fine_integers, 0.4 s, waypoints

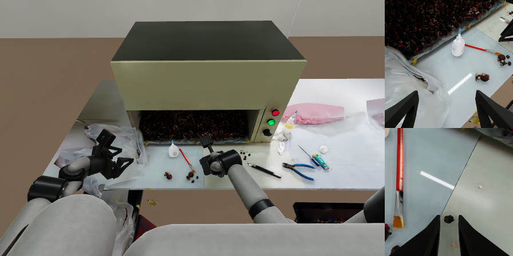R 520 -3 26, 50 25 -83, 43 -90 -1, 20. L 456 295 173, 66 -53 -53, -64 -77 -1, 63. Base. Camera 66 57 717, 69 0 -72, 0 -100 -1
52018,-295,2568,-28071,-6381,-8621,1996,45620,29517,17297,23521,-8603,13059,6310,0,0,0

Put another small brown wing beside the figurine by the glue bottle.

52092,-241,1581,-27926,-6448,-8599,1898,45678,29541,17350,23571,-8619,13231,6434,0,0,-2
